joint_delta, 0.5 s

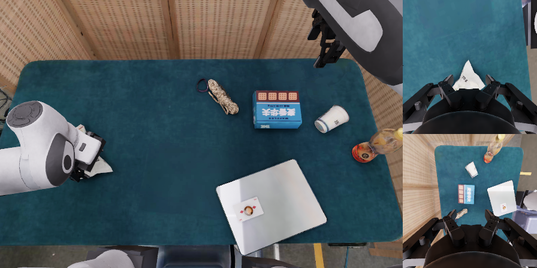R joints -22 -1 22 -106 0 105 40, 560 -243 391, 0 0 -100, -99 -10 0, 74. L joints 4 -10 16 -167 6 156 72, 319 355 97, -3 -1 -100, -97 24 3, 85. Camera 133 -20 868, 37 5 -93, 9 -100 -2

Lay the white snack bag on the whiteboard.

R500500500500500500500501 L494537508503486534530501
